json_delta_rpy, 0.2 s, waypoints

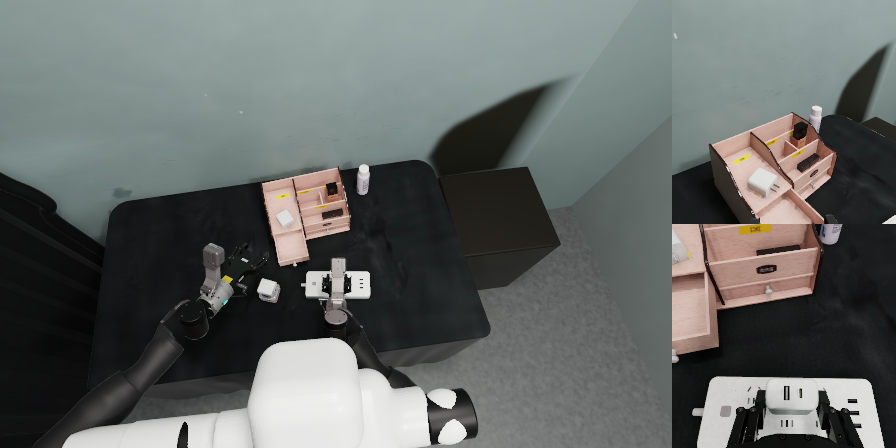R 406 -53 94, 75 -7 -66, -10 -100 0, 47. L 449 171 260, 79 -49 -37, -50 -86 6, 62. Camera 24 -38 1240, 45 -2 -89, -9 -100 -2

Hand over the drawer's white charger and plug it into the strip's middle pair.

{"right": {"position": {"x": -2.0, "y": 0.2, "z": -2.0}, "rotation": {"roll": -0.1, "pitch": 0.3, "yaw": 0.2}, "grip": 0.03}, "left": {"position": {"x": 0.6, "y": 0.5, "z": -1.0}, "rotation": {"roll": 0.0, "pitch": 0.1, "yaw": 0.2}, "grip": 0.86}}
